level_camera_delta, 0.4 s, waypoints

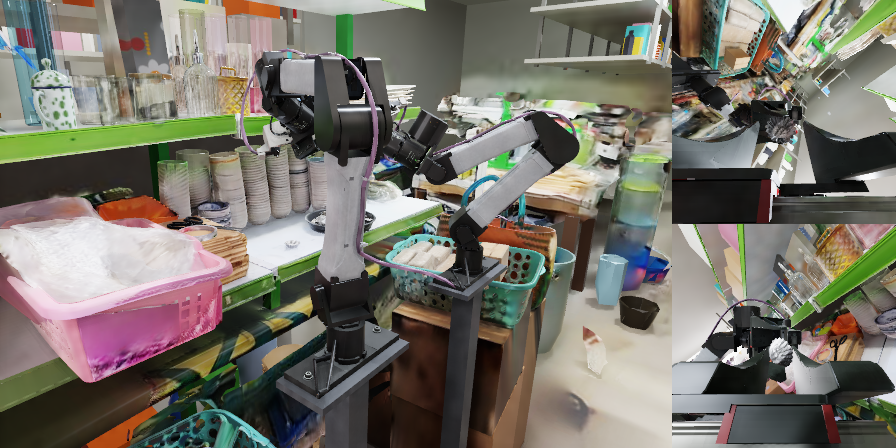R 5 85 1015, -87 -47 14, -26 69 68, 33. L 1 89 1012, 46 45 76, -32 -72 62, 70. Camera 434, 0 29 96, 100 0 0

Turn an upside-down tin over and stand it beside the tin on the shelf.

R500501500499501500494 L500504500499499500501
